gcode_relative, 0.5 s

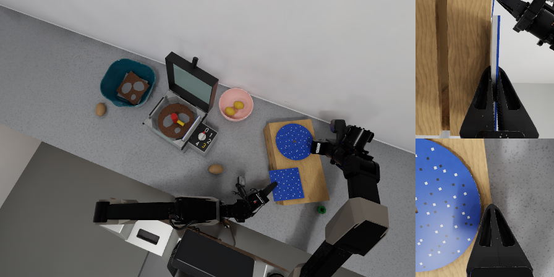R 541 -291 118, 48 18 -86, 35 -94 0, 0. L 321 -186 93, 86 -52 0, 0 1 100, 6. Camera 204 38 907, 22 9 -97, 38 -92 0

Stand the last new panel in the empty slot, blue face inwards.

T2 G91 G1 X1.1 Y-0.4 Z25.5 A0.0 B0.1 C0.1 S0.0
